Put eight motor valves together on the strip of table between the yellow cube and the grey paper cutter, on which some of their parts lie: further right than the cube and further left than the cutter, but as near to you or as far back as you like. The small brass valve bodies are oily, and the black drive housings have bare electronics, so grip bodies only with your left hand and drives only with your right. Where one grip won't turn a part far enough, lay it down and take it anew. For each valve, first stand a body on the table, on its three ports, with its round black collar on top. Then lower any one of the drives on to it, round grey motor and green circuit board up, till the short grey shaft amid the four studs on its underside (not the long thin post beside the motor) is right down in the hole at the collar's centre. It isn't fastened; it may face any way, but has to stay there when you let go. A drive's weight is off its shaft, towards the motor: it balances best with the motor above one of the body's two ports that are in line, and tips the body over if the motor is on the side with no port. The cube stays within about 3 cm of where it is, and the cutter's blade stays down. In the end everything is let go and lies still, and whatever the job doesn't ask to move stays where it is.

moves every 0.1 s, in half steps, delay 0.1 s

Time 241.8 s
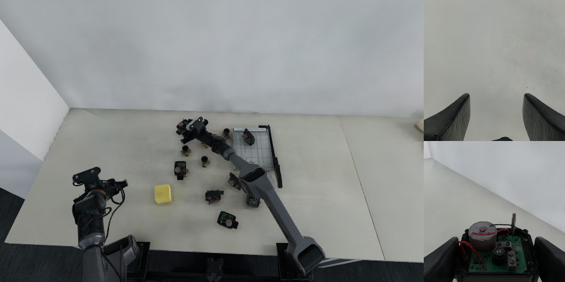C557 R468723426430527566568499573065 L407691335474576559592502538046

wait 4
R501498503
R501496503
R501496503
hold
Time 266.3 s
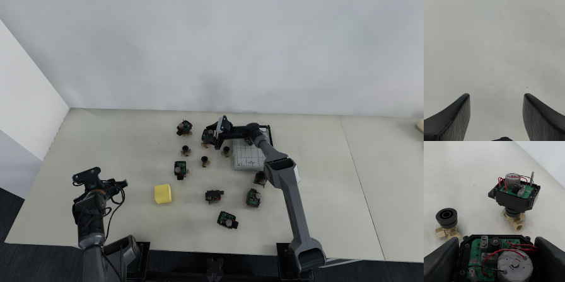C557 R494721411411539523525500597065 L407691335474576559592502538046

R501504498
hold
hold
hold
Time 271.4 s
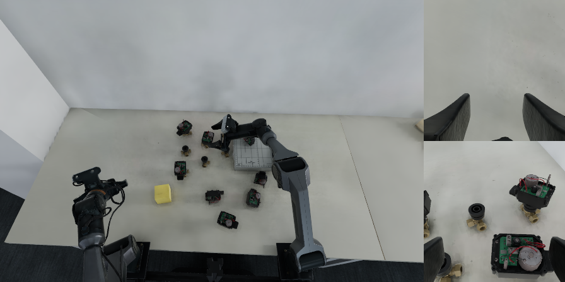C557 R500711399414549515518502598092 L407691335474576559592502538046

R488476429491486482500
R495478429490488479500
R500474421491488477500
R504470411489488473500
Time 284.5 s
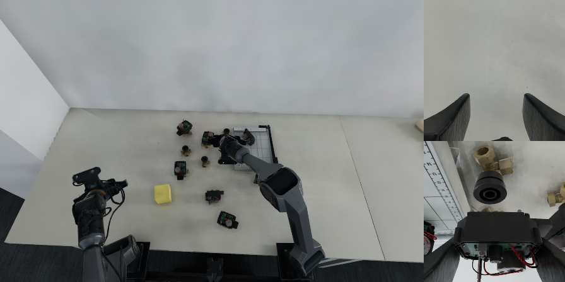C557 R517720399501578562400497505065 L407691335474576559592502538046

R507524493495502497490
R507524493495500497490
R507524493495500497490
R507524493495500497490
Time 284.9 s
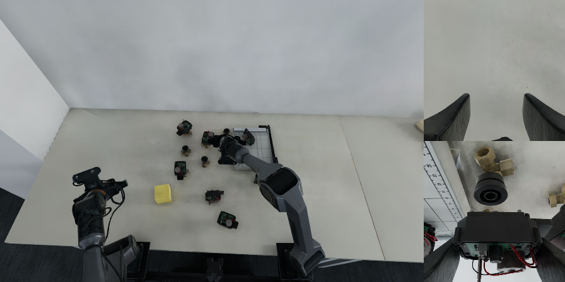C557 R517721399502578562400497506065 L407691335474576559592502538046

R506520494
R504512498
hold
hold
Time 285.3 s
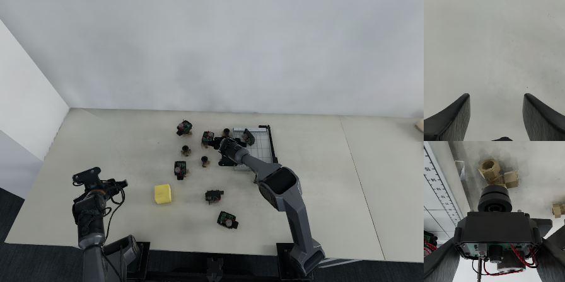C557 R517724398503580560400499506065 L407691335474576559592502538046

hold
hold
R500502500
R503504499
R503504499
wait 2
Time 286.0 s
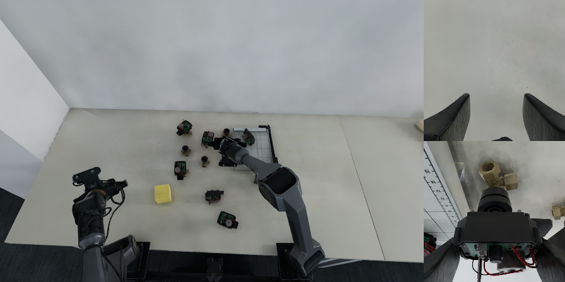C557 R517724398502580560400499505065 L407691335474576559592502538046

hold
R500504500
R500508500498500499490
R501510498
R501512498
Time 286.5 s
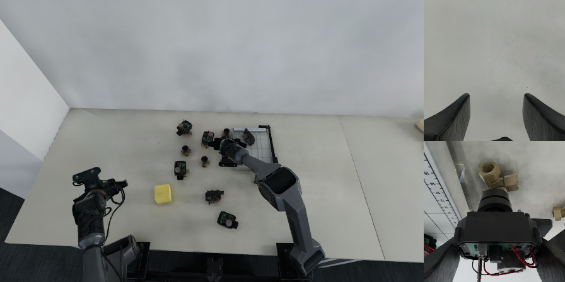C557 R518725398503580560400499506065 L407691335474576559592502538046

R501512498497500498490
R501512498
R501506498
R501506498
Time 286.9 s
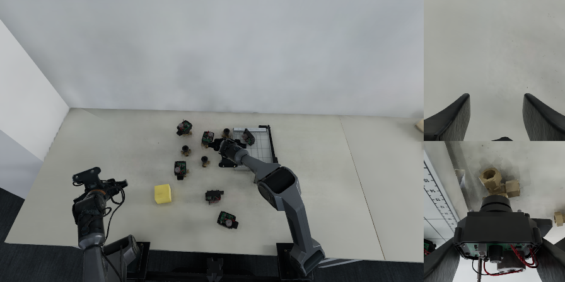C557 R518726398503580560400500506065 L407691335474576559592502538046

R501506498
R501506498
R501506498
R501506498
R501504498
R500504500
R500504500
R500500500
R500500500
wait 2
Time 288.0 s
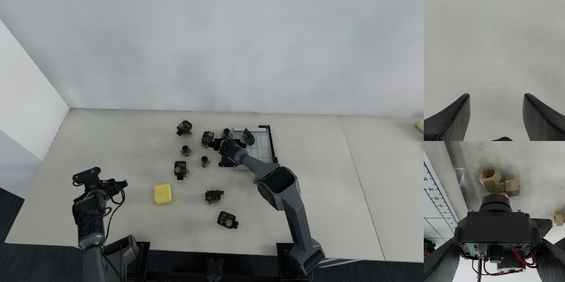C557 R518726398503580560400500505065 L407691335474576559592502538046

hold
R500500500502500501516
R500500500502500501516
R500500500500500500511
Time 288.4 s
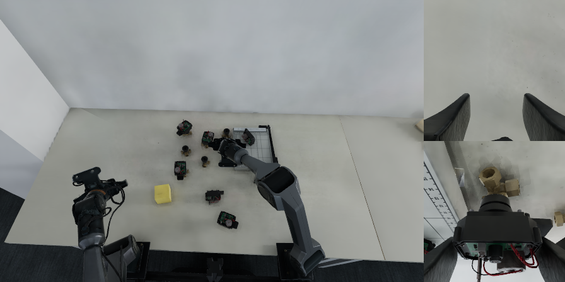C557 R518727398503580559400500505074 L407691335474576559592502538046

hold
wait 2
R499468487
R496440473
R480434455497504515500
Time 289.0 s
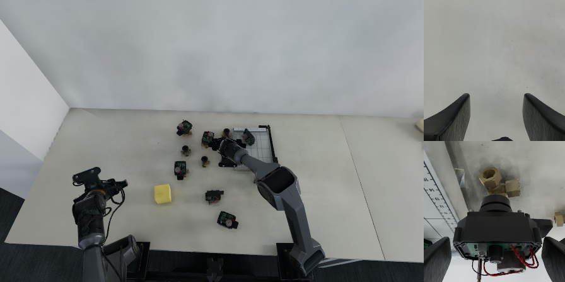C557 R517725398503580560400500505080 L407691335474576559592502538046

R461442440494506527500
R463466448492506526500
R456486451492508530500
R448494453491510538500
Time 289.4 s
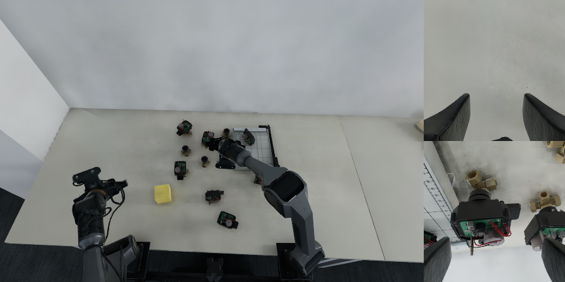C557 R514717391497581558401491508080 L407691335474576559592502538046

R440496450490514544500
R434494448489516548500
R435490449488518550500
R437488450488520550500
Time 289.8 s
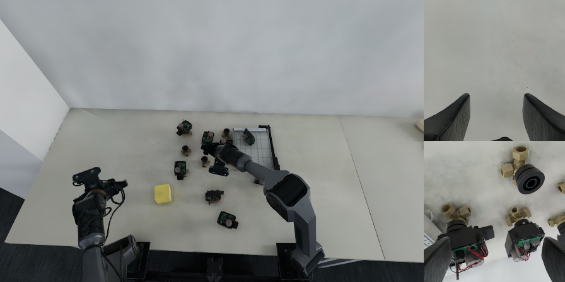C557 R505718382483583553406470517080 L407691335474576559592502538046

R442484454488522547500
R445480456488522547500
R450478456488524547500
R451476458488524547500
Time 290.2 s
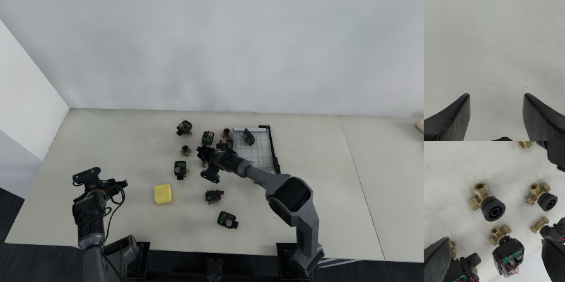C557 R497717376471581551417453529080 L407691335474576559592502538046

R455476460486526546500
R458474462486526546500
R463472465486528546500
R466470468485528543500
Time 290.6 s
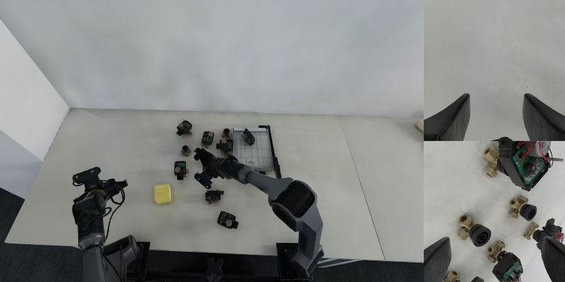C557 R490715368458577549437437545080 L407691335474576559592502538046

R471470471485530543500
R476468472485530543500
R479470474485530543500
R482468476486532542500
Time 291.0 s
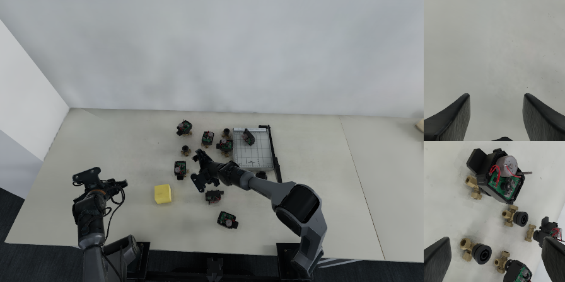C557 R486712363451571550459430559080 L407691335474576559592502538046

R487468479486532542500
R493468481485534540500
R497470483485534540500
R500472486486536539500
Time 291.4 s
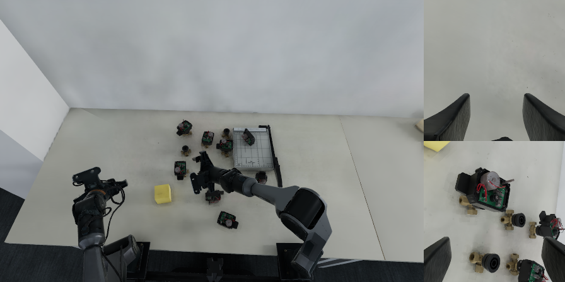C557 R485709360447566553481430569080 L407691335474576559592502538046

R506472487486536539500
R512474489487536537500
R516474491485538536500
R520476492485538536500
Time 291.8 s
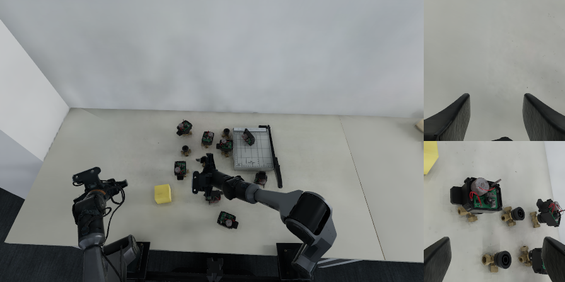C557 R486707357445560558508435576080 L407691335474576559592502538046

R526478493485540536500
R529480493487540534500
R533482494488540533500
R537484496488540533500
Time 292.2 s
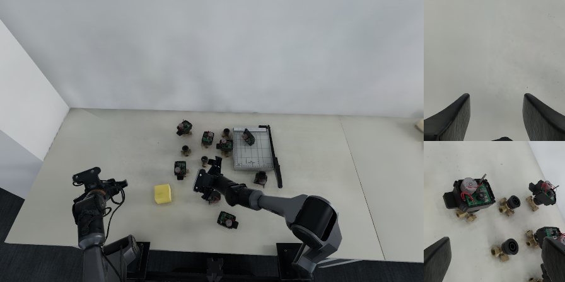C557 R491705355449556565538447576080 L407691335474576559592502538046

R541486496489540531500
R540488498491536528500
R536488497494530523500
R530490498495526518500
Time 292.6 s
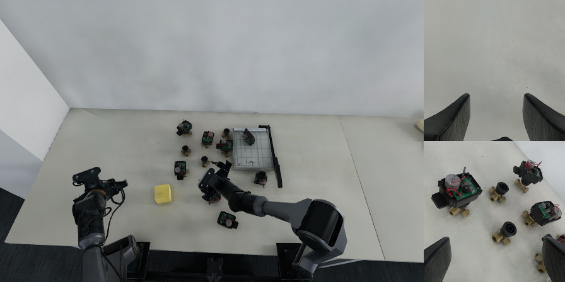C557 R497705354455554571559458569080 L407691335474576559592502538046

R524490500497520515500
R522490500498518513500
R522492500498516511500
R521492497498516511500
